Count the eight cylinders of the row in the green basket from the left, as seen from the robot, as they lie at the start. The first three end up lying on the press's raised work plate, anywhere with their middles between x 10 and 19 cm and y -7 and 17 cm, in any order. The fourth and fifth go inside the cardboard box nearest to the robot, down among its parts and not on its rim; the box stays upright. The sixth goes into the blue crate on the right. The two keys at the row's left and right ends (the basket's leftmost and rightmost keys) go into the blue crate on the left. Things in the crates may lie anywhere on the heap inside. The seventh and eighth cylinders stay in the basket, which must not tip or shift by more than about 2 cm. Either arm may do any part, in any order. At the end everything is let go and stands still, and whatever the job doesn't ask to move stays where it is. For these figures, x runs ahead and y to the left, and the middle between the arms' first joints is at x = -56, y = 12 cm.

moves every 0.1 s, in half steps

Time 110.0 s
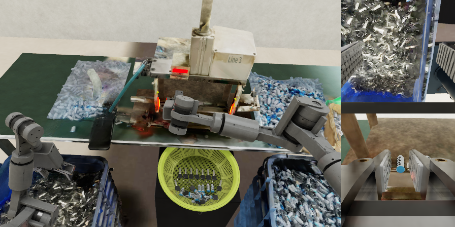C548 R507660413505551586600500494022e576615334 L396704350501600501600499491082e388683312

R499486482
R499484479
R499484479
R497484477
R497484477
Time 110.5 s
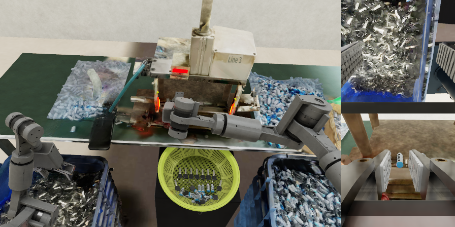C548 R507656407505551586600500494022e576613335 L396704350501600501600499491082e388683312

R497486483
R499494493
hold
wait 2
R509542489486502503500e504518501
R524648451453512507500e508566497
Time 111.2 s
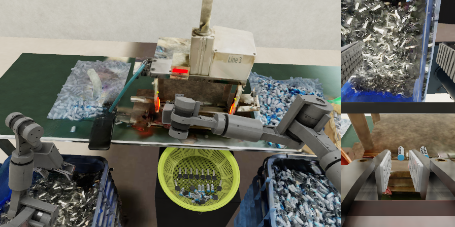C548 R508662403505559581600502492022e577617334 L396704350501600501600499491082e388683312

R536752391418522514500e509618489
R533794326395528520500e514648475
R516760284391528521500e514648460
R500688296407524522500e513626456
R493604366442516515500e511580466
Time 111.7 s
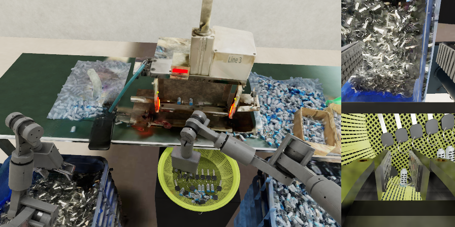C548 R514723357501600505595501467022e580648327 L396704350501600501600499491082e388683312

R499538445477506506500e504532484
R500506492
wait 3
R500502500
R500506500
R500506500
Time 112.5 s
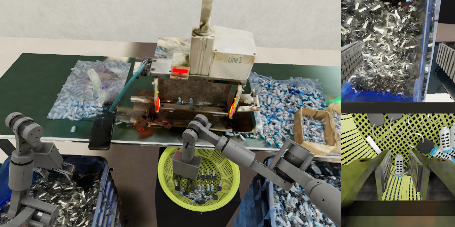C548 R513726353499600500594500466022e580652325 L396704350501600501600499491082e388683312

R501506501
R499504501
R500504500
R500506500
R500506500
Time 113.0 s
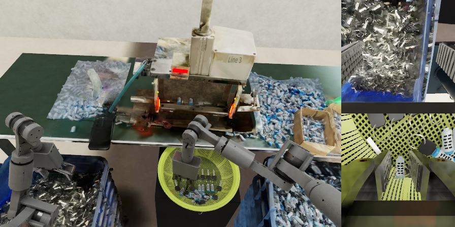C548 R513727353499600500594501466022e580652325 L396704350501600501600499491082e388683312

R501506501
R501506501
R500504500
R500504500
R500506500
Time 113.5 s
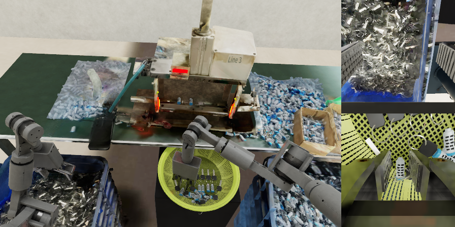C548 R513728354499600500594501466022e580652325 L396704350501600501600499491082e388683312

R500504500
hold
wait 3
R500510500
R499518499
R500512497
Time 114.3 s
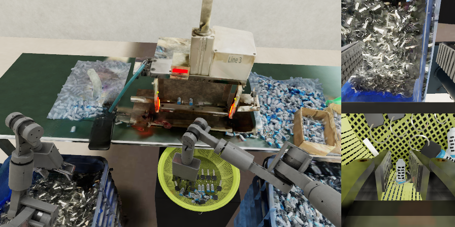C548 R513731353499600500594501466022e580653324 L396704350501600501600499491082e388683312

R501506499
R500508500
R500506500500500500495
R500502500500500500495
R500500500500500500495
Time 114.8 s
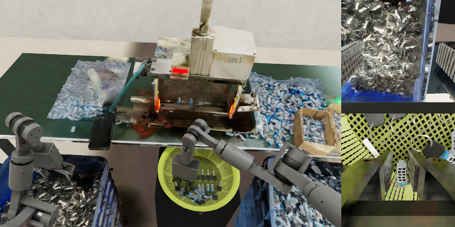C548 R513732354499600500594501466018e580654324 L396704350501600501600499491082e388683312

R500500500500500500493
R500500500500500500495
R500500500500500500494
R500500500500500500495
R499500499500500500495
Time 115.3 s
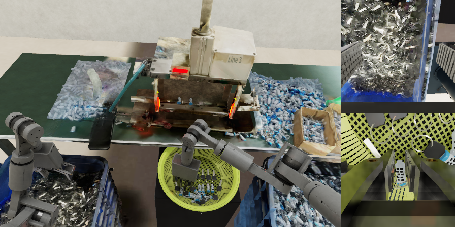C548 R513732354498600500594501466012e580654324 L396704350501600501600499491082e388683312

R500500500500500500495
R500488500500500500507
R500476500
R499472501
R499472501
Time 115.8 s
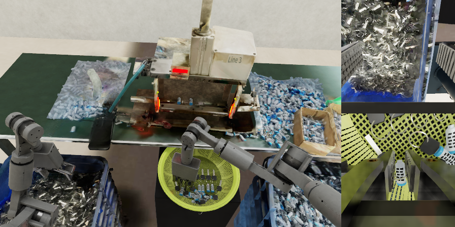C548 R513729353499600499594501467012e580653325 L396704350501600501600499491082e388683312

R500472503
R500476500
R499488501
hold
hold
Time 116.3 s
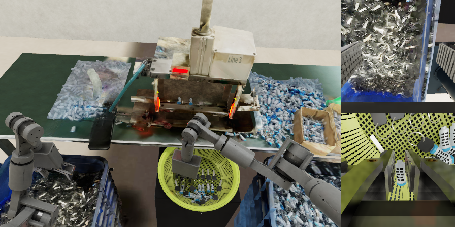C548 R513724353499600500594501466012e581649326 L396704350501600501600499491082e388683312

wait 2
R510486521508498497500e507490507
R530450578533492493500e521462521
R551398639559486486500e540426537
R563342671579484480500e551392543
R562298670588480480500e559374540
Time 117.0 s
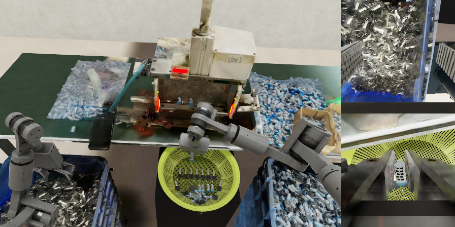C548 R524698383508588547597503478012e589634333 L396704350501600501600499491082e388683312

R553276644585478483500e564368527
R544284603576480486500e561376516
R532322561558482487500e549400504
R517392528533488493500e531440500
R507458510513496499500e511476500
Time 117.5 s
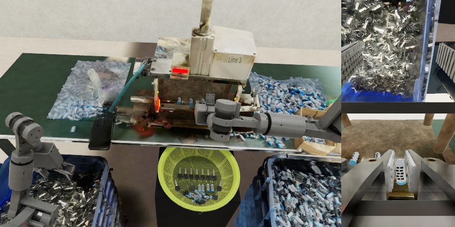C548 R532654404505551586600501494012e601608336 L396704350501600501600499491082e388683312

R503492503
hold
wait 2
R501508510
R501514521
R503516523
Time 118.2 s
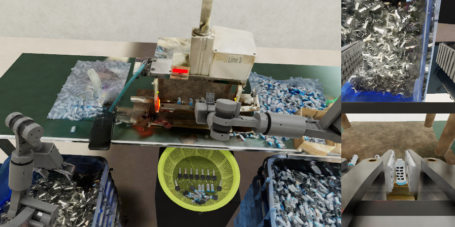C548 R532655406504550586600501495012e602609336 L396704350501600501600499491082e388683312

R501516521
R503514517
R503514517
R501514521
R503516523
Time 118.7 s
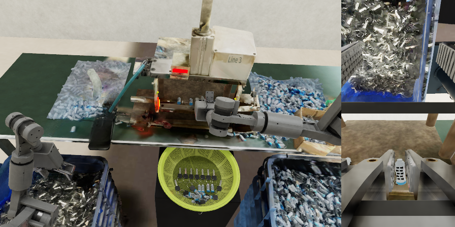C548 R533659412504550586600501494012e602611336 L396704350501600501600499491082e388683312

R503516523
R503514517
R503510511
R501508510
R500504506500500500515
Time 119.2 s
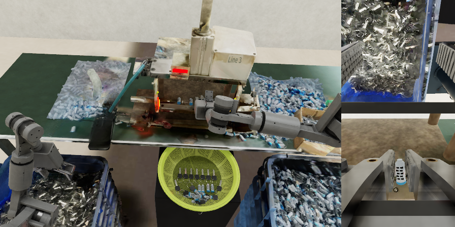C548 R533662416504550586600501494012e602613336 L396704350501600501600499491082e388683312

R500500500500500500515
R500500500500500500512
hold
hold
hold
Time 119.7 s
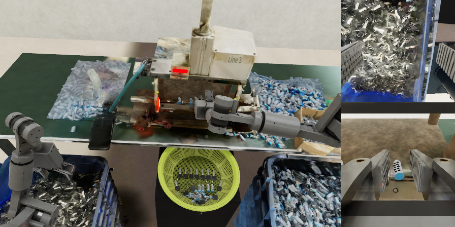C548 R534662416505550586600501494025e602613336 L396704350501600501600499491082e388683312

hold
R499494490
R500488480
R499484479
R497482477
R497484477
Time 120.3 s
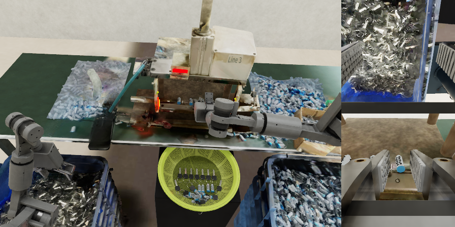C548 R533660411504551586600501495025e602612336 L396704350501600501600499491082e388683312

R497484477
R499484479
R499484479
R497484477
R496484479
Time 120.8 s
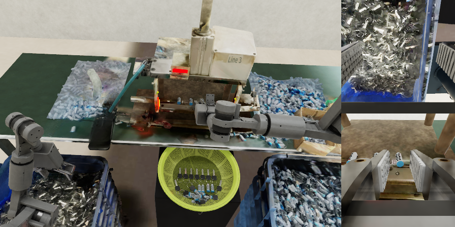C548 R532656405504551586600501495025e601609336 L396704350501600501600499491082e388683312

R497490489
hold
hold
hold
R501554484482504496500e490526501
R500668432436506490500e469586500
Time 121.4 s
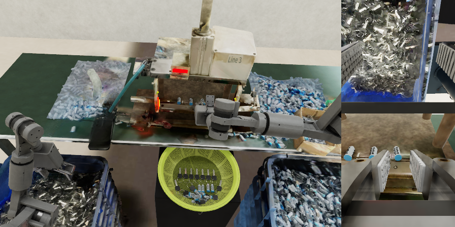C548 R533657403506554584600499493025e600610336 L396704350501600501600499491082e388683312

R489740373405502490500e460628491
R482684377422500498500e467604487
R487576442467500501500e486546491
R496512490
hold
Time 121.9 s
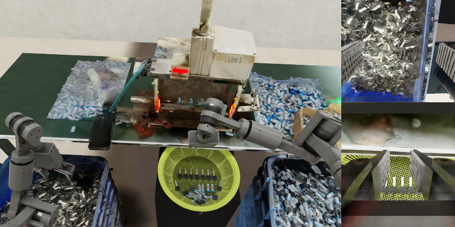C548 R530695381509588546600492496025e594632334 L396704350501600501600499491082e388683312

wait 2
R501544479482502501500e499530493
R503634424443502508500e499598473
R502692374419504518500e502644451
R499652383433506518500e502616451
R499564445472504508500e501550476
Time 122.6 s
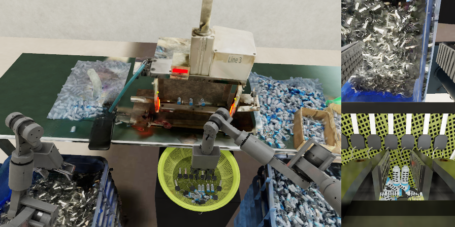C548 R531726361501600500600499495025e594652326 L396704350501600501600499491082e388683312

R499512490
hold
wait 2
R500512500
R500524500500502500500
R500514500
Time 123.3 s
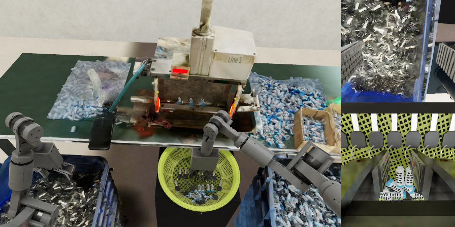C548 R530728360499600500600501495025e594654325 L396704350501600501600499491082e388683312

R500514500
R500522500
R500518497
R500512494
R499506487
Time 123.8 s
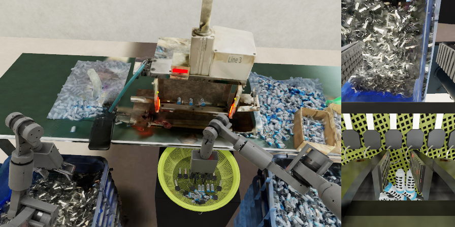C548 R530732360499600500600501494025e594656324 L396704350501600501600499491082e388683312

R499500482
R500500486
R501502493
R500500494
R500500497500502500495
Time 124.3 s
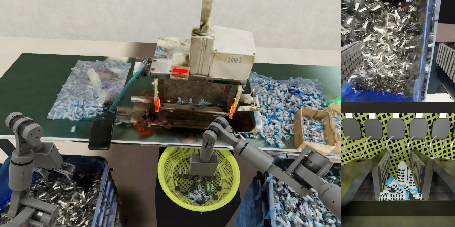C548 R530732357499600500600501495025e595657324 L396704350501600501600499491082e388683312

R500500500500500500495
R500500500500500500495
R500500500500500500493
R500500500500500500493
R500500500500500500493
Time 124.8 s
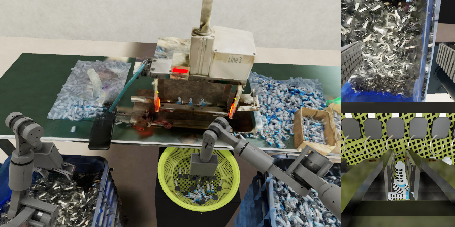C548 R530732357499600500600501494013e595657324 L396704350501600501600499491082e388683312

R500500500500500500495
R500500500500500500495
R500500500500500500495
R500500500500500500507
hold
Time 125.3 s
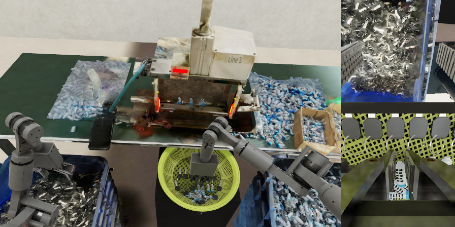C548 R530732357499600500600501494011e595657324 L396704350501600501600499491082e388683312

R500488500
R500476500
R499472501
R499472501
R499472501
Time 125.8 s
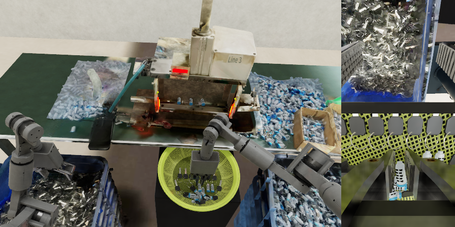C548 R530727356499600499600501494011e595655325 L396704350501600501600499491082e388683312

R500476503
R501488501
hold
hold
hold
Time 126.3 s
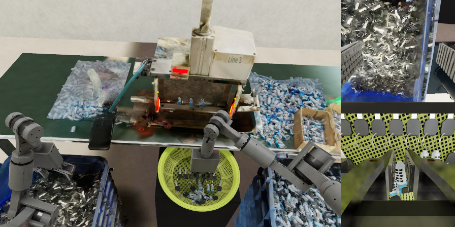C548 R530724357499600500600501495011e596653326 L396704350501600501600499491082e388683312

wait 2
R513494510500502500500e510498501
R552476535499508501500e535488504
R605448562499514501500e571476509
R650420582500518503500e599464509
R684392591503522506500e620450502
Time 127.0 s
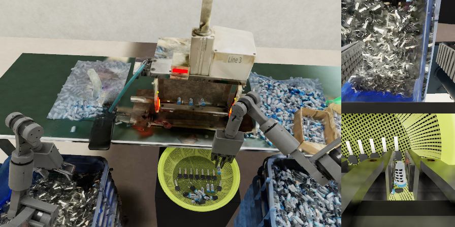C548 R550713369498600499599502486011e608649327 L396704350501600501600499491082e388683312

R703370585507522507500e632438493
R712350571513520507500e632428482
R708336553518518504500e626422473
R685340527520512503500e609422468
R653356509518508501500e589430465
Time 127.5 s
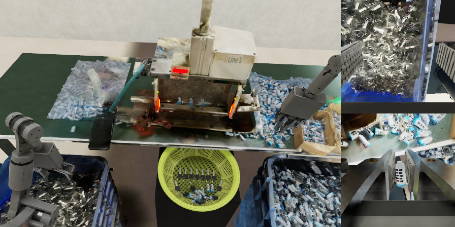C548 R607669385492599514595511471012e641629322 L396704350501600501600499491082e388683312

R613388497514506500500e564444470
R568432497510502499500e537464480
R525474500e514486492
R504496499
hold
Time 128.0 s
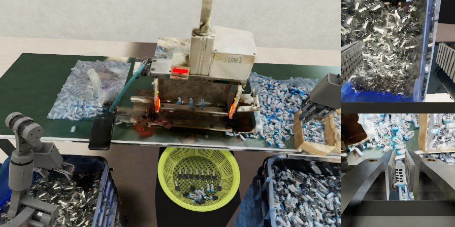C548 R619656384493598520595513470012e650622317 L396704350501600501600499491082e388683312

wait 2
R516516510e504506496
R556556534501502496500e513520487
R605600551503504486500e521534476
R638624546501504479500e524538470
R641618526499502479500e524534470
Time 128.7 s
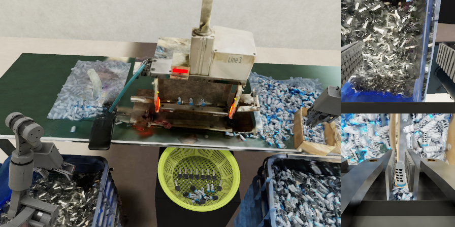C548 R639675394502598522595505470012e653628314 L396704350501600501600499491082e388683312

R599578506496500484500e516522479
R541532496497502494500e506508492
R506506497
hold
hold
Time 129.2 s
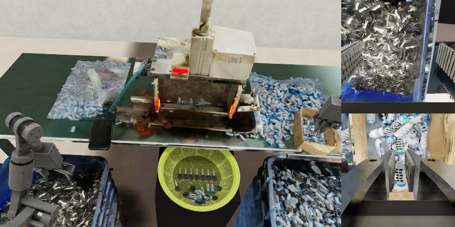C548 R652686394509598520595497469012e656630311 L396704350501600501600499491082e388683312

hold
R500512500
R500524500
R500528500
R500528500
R499528499
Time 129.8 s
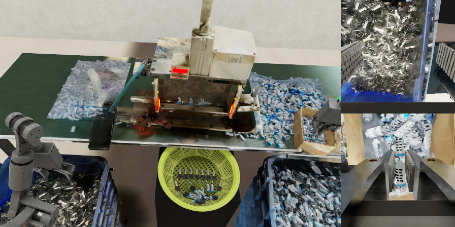C548 R652691395509597521595498469012e656633310 L396704350501600501600499491082e388683312

R499520499
R499514499
R500508500500500500514
R501502499500500500509
R500500500500500500506
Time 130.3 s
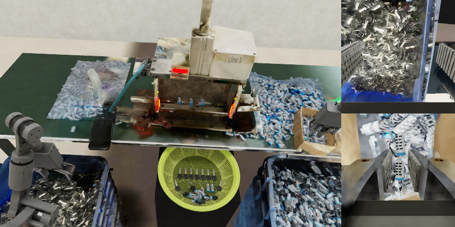C548 R652693395509597520595498469020e656635309 L396704350501600501600499491082e388683312

hold
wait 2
R500488500
R500476500
R500472500
R501472501
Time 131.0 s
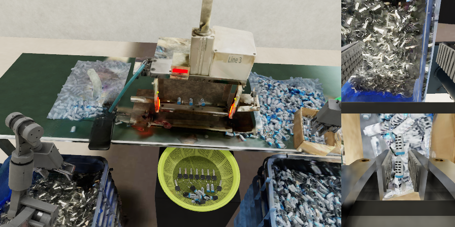C548 R652690394509597520595497469020e656633310 L396704350501600501600499491082e388683312

R500480503
R499480501
R500476500
R501472501
R500472500
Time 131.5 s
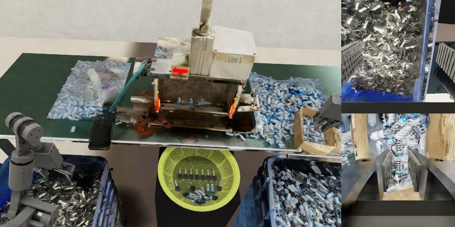C548 R652683395509597520595497469020e656630311 L396704350501600501600499491082e388683312

R499482501
R500494503
R500498500
hold
hold
R455496500497496506500e487500513
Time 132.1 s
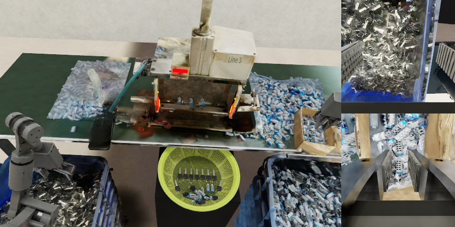C548 R652682395509597521595498469020e656628311 L396704350501600501600499491082e388683312

R343478493493486516500e455500540
R240450471489476523500e418496565
R210426444484468521500e395484573
R254422429487468513500e397474566
R349442445493478504500e429480539
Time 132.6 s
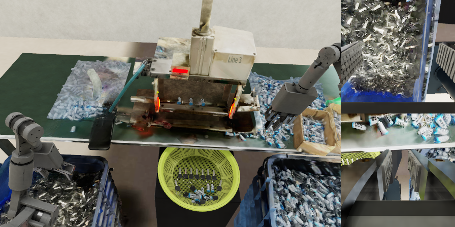C548 R592668383490599508599511489020e635625326 L396704350501600501600499491082e388683312

R443476477497490500500e469490517
R489494497
hold
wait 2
R479532499499500499500e487516501
R421610491494500494500e450554507
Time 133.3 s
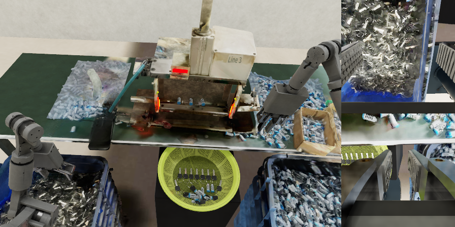C548 R582671380492599506599509491020e627628328 L396704350501600501600499491082e388683312

R354692467489500489500e407594508
R305734429487494487500e374614498
R295724396492488491500e370610483
R319678386496486496500e388590473
R380608413499488499500e425556479
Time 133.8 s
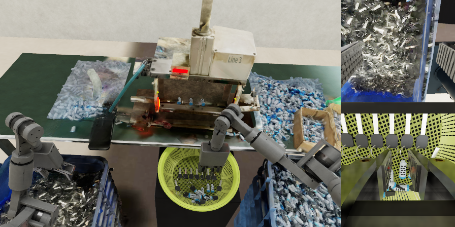C548 R538721361499600499600501496020e601652326 L396704350501600501600499491082e388683312

R452538460500492500500e470522490
R492506491
hold
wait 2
R499506501500502500500
R497512503
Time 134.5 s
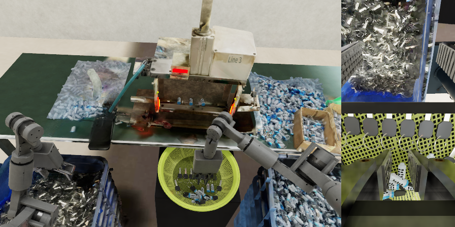C548 R532727357499600500600501499020e597654325 L396704350501600501600499491082e388683312

R496514501500504500500
R499512501
R499510501
R499508501500502500500
R497506500
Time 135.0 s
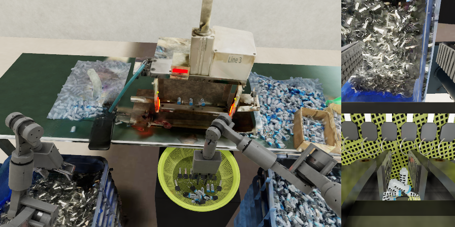C548 R532729358499600500600501496020e597655324 L396704350501600501600499491082e388683312

R499506499
R500508500
R500508500
R501506499
R501506499
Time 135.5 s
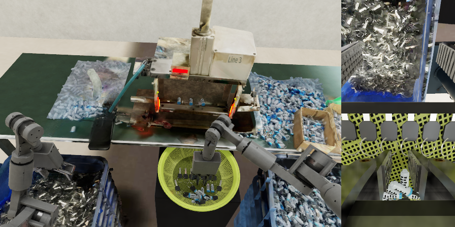C548 R532731358499600500600501496020e596656324 L396704350501600501600499491082e388683312

R500506500
R500506500
R500504500
R501504499
R503504500
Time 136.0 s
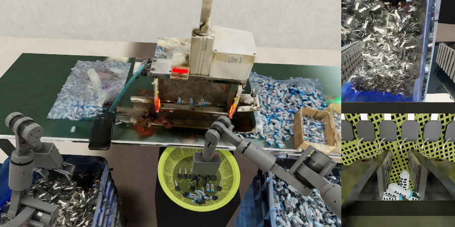C548 R532732358499600500600501496020e596657324 L396704350501600501600499491082e388683312

R503504500
hold
R503500500
R506500500
R506500500
R504500499
R504500499
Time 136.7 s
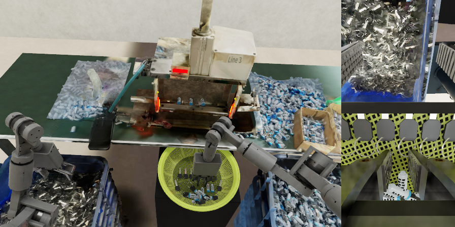C548 R533733358499600500600501496020e597657323 L396704350501600501600499491082e388683312

hold
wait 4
R501500501
R503498500
R503498497
R500500497
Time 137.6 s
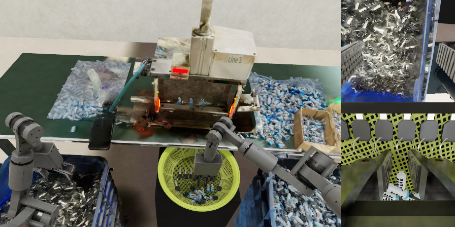C548 R533732358499600500600501496020e598657323 L396704350501600501600499491082e388683312

R499500487
R499500482
R501502482
R500500489
R500500494
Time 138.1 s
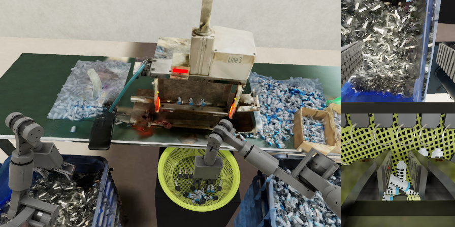C548 R533732354499600500600501496020e599659322 L396704350501600501600499491082e388683312

R500500497500500500495
R500500500500500500495
R500500500500500500493
R500500500500500500494
R500500500500500500495
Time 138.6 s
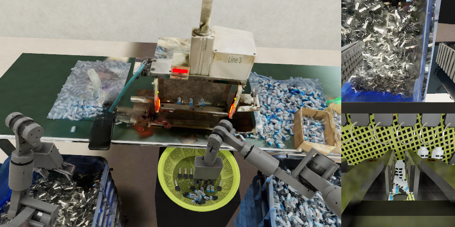C548 R533732354499600500600501496012e599659322 L396704350501600501600499491082e388683312

R500500500500500500495
R500500500500500500495
R500500500500500500495
R500488500500500500507
R500476500
